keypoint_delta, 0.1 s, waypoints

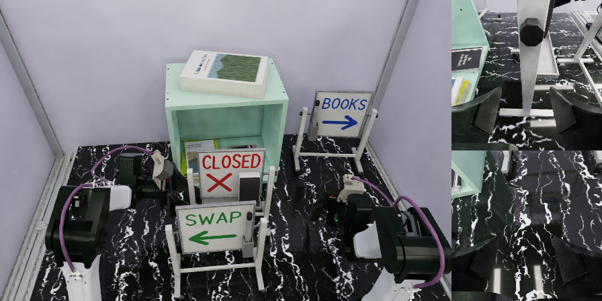R 316 871 670, -6 34 94, 99 16 0, 87. L -93 798 647, 100 7 5, 5 -2 -100, 77. Camera 926, 0 68 73, 100 0 0

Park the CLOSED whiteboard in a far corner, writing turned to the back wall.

R500500500 L499501501501502504501502495
